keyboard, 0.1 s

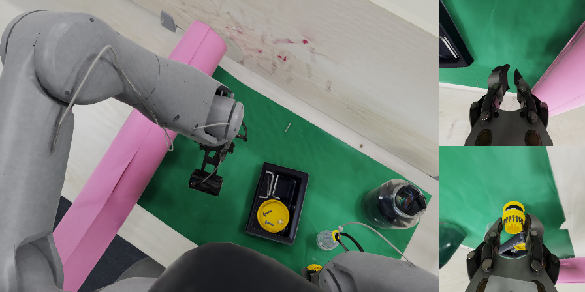R 230 976 -36, 0 100 0, -94 0 -34, 44. L -14 929 257, 0 100 0, -96 0 29, 8. Camera 1019, 0 96 27, 100 0 0

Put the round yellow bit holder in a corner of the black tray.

R> r4 x44 L> x1
